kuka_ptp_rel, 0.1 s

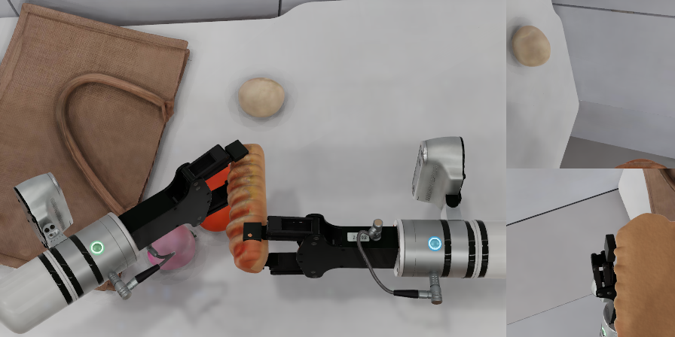R joints 19 102 -111 -62 133 71 -5, 296 1 236, 10 99 -7, -30 -4 -95, 50. L joints -56 -81 20 -80 -90 -62 85, 388 26 206, 52 -83 -20, 28 -6 96, 59. Camera 159 19 932, 30 -2 -95, -7 -100 0

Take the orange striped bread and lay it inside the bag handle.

R: GRIP(40.4)
L: PTP_REL {A1 -0.14, A2 -0.22, A3 -0.13, A4 0.02, A5 -0.19, A6 0.17, A7 0.08}
L: GRIP(59.4)
